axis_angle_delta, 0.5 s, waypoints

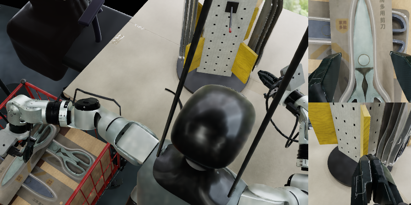R 381 -22 169, 43 89 -16, 90 -43 -1, 0. L -127 480 16, -50 2 -86, -9 99 8, 59. Camera -213 -34 870, 44 27 -86, 52 -86 0

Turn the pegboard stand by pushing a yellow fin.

right position: 4.0 2.8 -0.2; rotation: -0.02 0.83 -0.56 1.7
left gripper: 5.9
